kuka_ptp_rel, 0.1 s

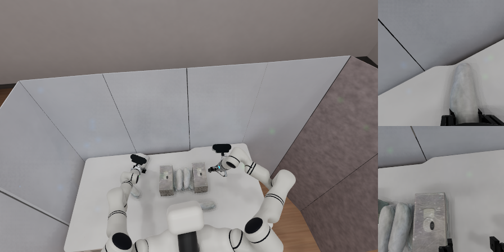R joints 49 75 -120 -93 64 77 53, 418 -190 192, 30 11 -95, 2 -99 -11, 61. L joints -56 -103 139 17 -70 -19 11, 569 295 32, 60 5 -80, -34 -89 -31, 38. Camera -115 -5 1291, 63 -4 -78, -9 -100 -2

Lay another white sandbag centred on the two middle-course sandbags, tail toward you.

R: PTP_REL {A1 -3.47, A2 -3.53, A3 2.49, A4 -0.18, A5 3.58, A6 -0.95, A7 -4.62}
R: GRIP(61.8)
L: PTP_REL {A1 -0.10, A2 -0.15, A3 -0.17, A4 -0.39, A5 -0.35, A6 0.04, A7 0.94}
L: GRIP(0.0)
